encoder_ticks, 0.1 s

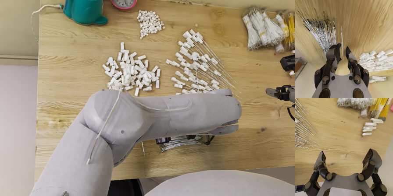R joints -98 -57 113 -109 -70 -20 68, 367 -496 114, 49 -19 -85, 18 -93 31, 121. L joints 26 -111 15 -54 -153 0 69, 261 -159 12, 1 0 -100, 99 12 1, 12. Camera 152 201 857, 22 -29 -93, -7 -96 28
928,1397,3331,807,1256,1821,2825,121,2343,783,2216,1438,312,2046,2830,12

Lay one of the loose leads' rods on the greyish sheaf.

928,1397,3331,807,1256,1821,2825,121,2347,782,2218,1440,313,2045,2827,0
